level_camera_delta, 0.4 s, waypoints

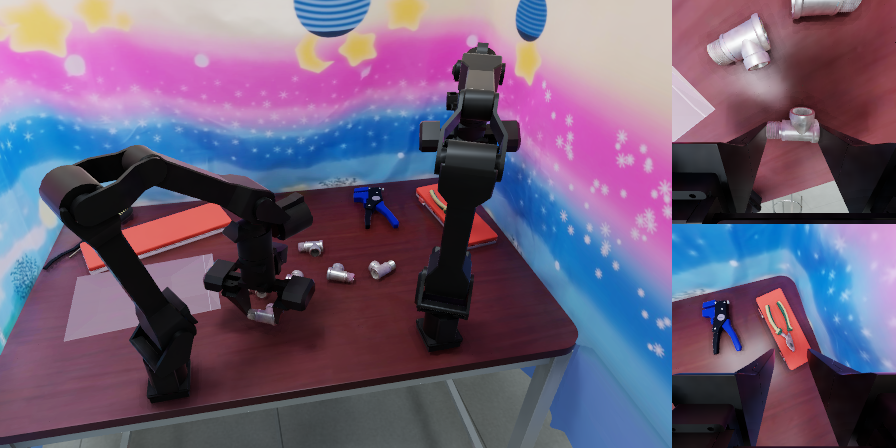R 265 474 907, 13 88 46, 99 -7 -14, 37. L -133 646 631, -1 100 -1, 96 0 -30, 50. Camera 676, 0 58 82, 100 0 0

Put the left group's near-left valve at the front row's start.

R500500500500500500501 L500508500499500500458
